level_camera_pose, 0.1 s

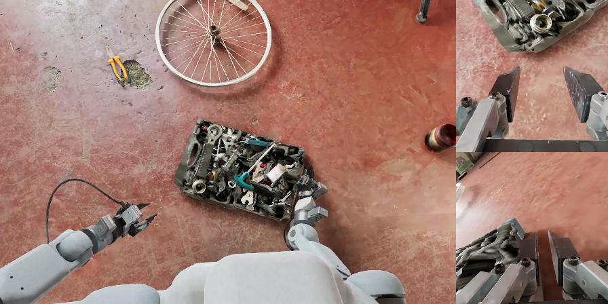R 312 1425 300, 19 34 92, 81 48 -35, 12. L -248 1239 115, 52 74 42, 62 1 -79, 42. Camera 1452, 0 97 24, 100 0 0
R578856325519534592581548465012 L438810279552574542562501421042

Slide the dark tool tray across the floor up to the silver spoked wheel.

R570854327513533594581551471015
